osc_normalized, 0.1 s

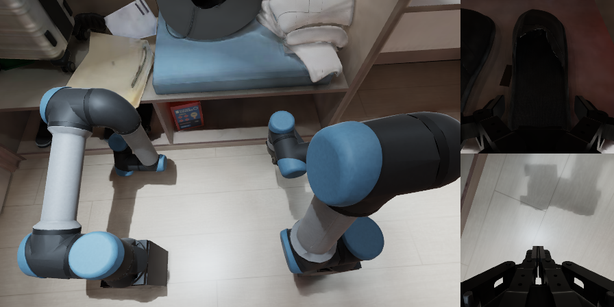R 339 -198 235, 4 -8 -100, -93 -38 -1, 1. L 664 433 44, 71 0 -71, 0 -100 0, 85. Camera -108 -2 1175, 46 -2 -89, -6 -100 -1

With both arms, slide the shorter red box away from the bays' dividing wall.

[0.000, 0.000, 0.000, 0.000, 0.000, 0.000, 0.99, -0.020, -0.002, 0.031, 0.000, 0.000, 0.000, -1.00]
